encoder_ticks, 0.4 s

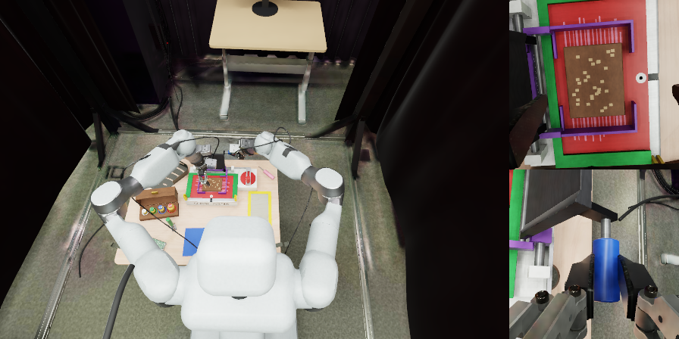R joints 22 73 -71 57 37 -13 -35, 693 91 176, 36 53 -76, 90 2 44, 20. L joints -20 -46 59 -77 -16 30 74, 546 189 166, 0 -21 -98, -100 -2 0, 95. Camera -104 -27 1366, 51 0 -86, 3 -100 2
2295,2883,1238,2696,2470,1901,1646,20,1819,1520,2724,1175,1866,2395,2885,95

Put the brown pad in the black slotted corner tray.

2295,2883,1239,2695,2469,1901,1646,8,1861,1495,2732,1220,1866,2364,2843,96
